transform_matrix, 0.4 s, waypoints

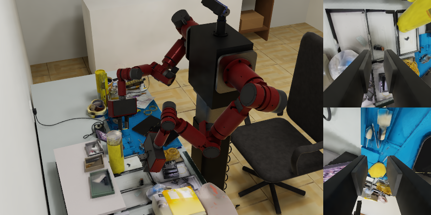R 470 -88 68, 12 41 -90, -93 -27 -24, 28. L 471 296 124, 27 -23 -93, -13 -97 20, 18. Camera 834 1470 1276, -29 -77 -56, -94 35 0
right matrix: 0.346 -0.931 0.118 0.470 -0.871 -0.272 0.410 -0.088 -0.350 -0.245 -0.904 0.068; gripper: 0.028
left matrix: 0.954 -0.134 0.268 0.471 -0.071 -0.970 -0.233 0.296 0.291 0.203 -0.935 0.124; gripper: 0.018

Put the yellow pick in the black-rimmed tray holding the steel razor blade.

right matrix: -0.076 -0.994 0.084 0.436 -0.835 0.109 0.539 -0.053 -0.544 -0.029 -0.838 0.083; gripper: 0.024
left matrix: 0.954 -0.135 0.269 0.471 -0.072 -0.970 -0.232 0.296 0.292 0.202 -0.935 0.124
